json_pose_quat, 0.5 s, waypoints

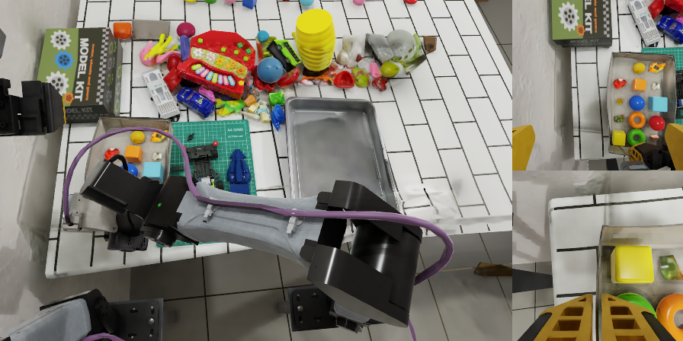R 163 200 91, 6 61 -79, 100 -6 2, 2. L 274 275 305, 47 1 -88, 1 -100 -1, 93. Camera 11 -1 695, 39 -10 -92, -8 -99 8
{"right": {"position": [0.163, 0.200, 0.091], "rotation": [0.213, -0.687, -0.651, -0.244], "gripper": 0.002}, "left": {"position": [0.274, 0.275, 0.305], "rotation": [0.005, -0.970, -0.005, -0.244], "gripper": 0.093}}

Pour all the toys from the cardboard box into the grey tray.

{"right": {"position": [0.204, 0.081, 0.155], "rotation": [0.193, -0.822, -0.456, -0.282], "gripper": 0.001}}
